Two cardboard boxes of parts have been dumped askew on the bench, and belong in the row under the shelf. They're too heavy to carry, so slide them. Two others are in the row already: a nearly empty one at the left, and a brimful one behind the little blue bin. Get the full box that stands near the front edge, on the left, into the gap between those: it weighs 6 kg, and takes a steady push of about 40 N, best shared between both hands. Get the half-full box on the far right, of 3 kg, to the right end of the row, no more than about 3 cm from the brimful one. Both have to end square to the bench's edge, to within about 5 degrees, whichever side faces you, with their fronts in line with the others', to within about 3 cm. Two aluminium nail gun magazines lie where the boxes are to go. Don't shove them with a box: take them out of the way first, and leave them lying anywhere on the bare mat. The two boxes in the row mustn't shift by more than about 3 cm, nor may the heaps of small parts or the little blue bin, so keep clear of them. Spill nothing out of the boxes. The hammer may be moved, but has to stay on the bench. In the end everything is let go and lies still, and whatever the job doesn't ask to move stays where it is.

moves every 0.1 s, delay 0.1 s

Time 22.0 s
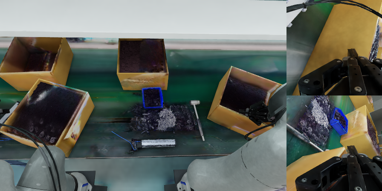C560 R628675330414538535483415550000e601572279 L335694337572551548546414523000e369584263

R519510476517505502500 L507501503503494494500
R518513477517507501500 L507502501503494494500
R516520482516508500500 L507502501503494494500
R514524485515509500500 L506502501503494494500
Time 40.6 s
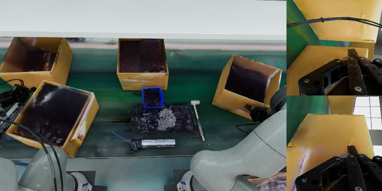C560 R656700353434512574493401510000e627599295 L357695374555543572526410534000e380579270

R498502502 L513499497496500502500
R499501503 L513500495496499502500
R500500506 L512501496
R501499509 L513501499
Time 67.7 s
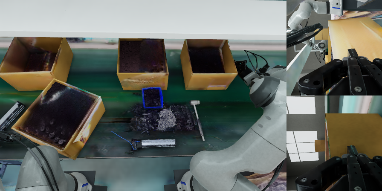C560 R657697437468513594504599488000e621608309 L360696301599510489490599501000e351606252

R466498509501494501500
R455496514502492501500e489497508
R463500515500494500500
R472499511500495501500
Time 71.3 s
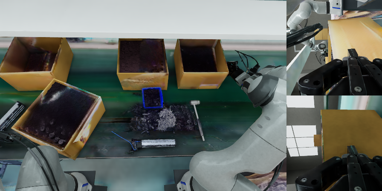C560 R646701436464514592505599487000e619606310 L360696301599510489490599501000e351606252

R459493512501496501500e489493504
R464498511
R466496508501496500500e491495503
R465496507501496500500
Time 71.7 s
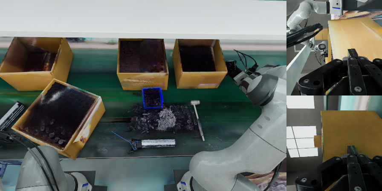C560 R640700438464513592505599488000e618605310 L360696301599510489490599501000e351606252

R467497505500496501500
R470497503501496501500e493494501
R468496503501497500500
R469497504501497500500
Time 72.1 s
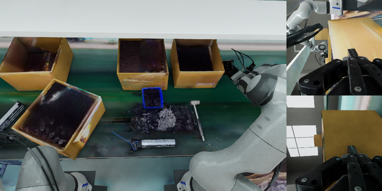C560 R637699439464513592504599488000e617605310 L360696301599510489490599501000e351606252

R469497503500497500500e492493501
R468496502500497500500
R462494504501496500500e490491501
R463495504500497500500e489490501
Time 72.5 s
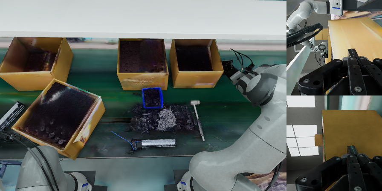C560 R636700439463512592504599489000e616604310 L360696301599510489490599501000e351606252

R460494502500497500500e488488500
R458496504
R462496504500496500500e489491502
R462498503
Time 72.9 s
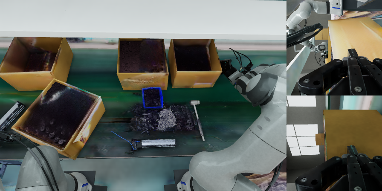C560 R635699439464512593504599489000e615603310 L360696301599510489490599501000e351606252

R451496506500496500500e485488502
R457498506498498498500
R470498504500496500500
R468498504501496500500e493497502
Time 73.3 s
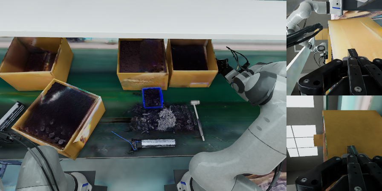C560 R628698439463512592504599489000e614602310 L360696301599510489490599501000e351606252

R469498505e491495503
R473498502
R500500500500500500500
R500500500500500500500
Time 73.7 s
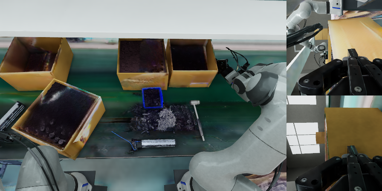C560 R629699439463512592504599488000e614602310 L360696301599510489490599501000e351606252

R499497501
R498499503
R503500500
hold
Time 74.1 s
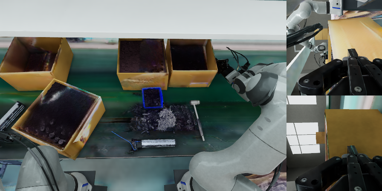C560 R629698439462511592504599490000e615602310 L360696301599510489490599501000e351606252

hold
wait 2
R502500494498499497500
R504499488496499494500
R508497477493497489500
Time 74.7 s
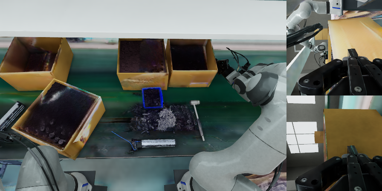C560 R630698437461515591508599487000e614600309 L360696301599510489490599501000e351606252

R508496470491495486500
R508495467490494485540
R506494468490494484540
R503494468491493484540
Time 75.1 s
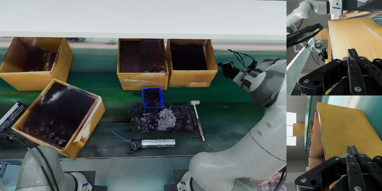C560 R634696424460535585532592477010e609591303 L360696301599510489490599501000e351606252

R501493469492492485540
R500493468493491485540
R499492469494490484536
R494490470495490484527
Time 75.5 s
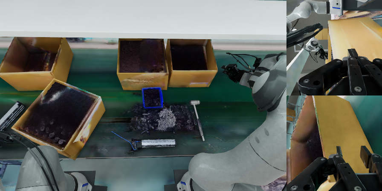C560 R635693411459552575557579476045e603582296 L360696301599510489490599501000e351606252

R492489471496490485518
R489489472497489485510
R488488473498488485500
R484486475499488486500
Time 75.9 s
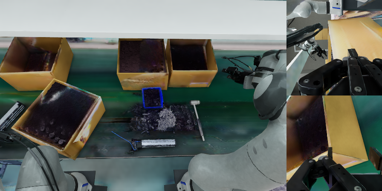C560 R631688400461563566577563486063e596574287 L360696301599510489490599501000e351606252

R481486476500488486500
R478486478501488486500
R476486480502488486500
R473485484503488486500
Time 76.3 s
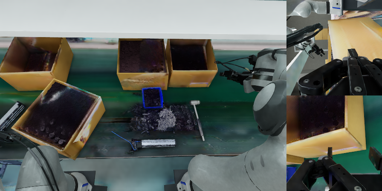C560 R623682391462570561589545504064e589568276 L360696301599510489490599501000e351606252

R472485486503488486500
R471487488504488486500
R470488490504488487500
R470490494505488487500
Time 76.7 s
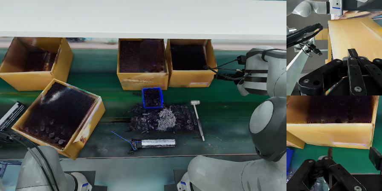C560 R610676386465573559594526524064e581565266 L360696301599510489490599501000e351606252

R470490497505488486500
R471493500505488486500
R472494502505488487500
R476497505504488487500
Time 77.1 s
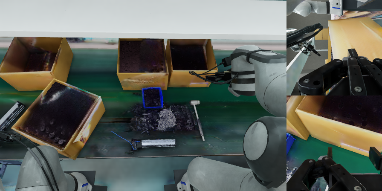C560 R597673385468575558590504544064e575564259 L360696301599510489490599501000e351606252

R478500507504488486500
R480503509503488486500
R482505510503488486500
R487508513502488486500
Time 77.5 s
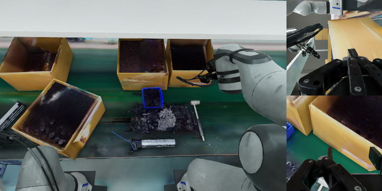C560 R588673388473577557578483560064e574564260 L360696301599510489490599501000e351606252

R489510515502488486500
R492512515501488486500
R495513515500488487500
R498515515499487487500
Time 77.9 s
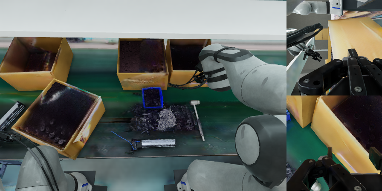C560 R584678393478581554560467573064e574565267 L360696301599510489490599501000e351606252

R499516516499487486500
R501518515499487486500
R501519515499487486500
R504520514499487487500
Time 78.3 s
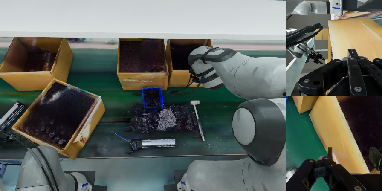C560 R583686399485585550535458583064e576567277 L360696301599510489490599501000e351606252

R505520514498488487500
R503512509499494493500
R504509507499495494500
R504509506499492493500
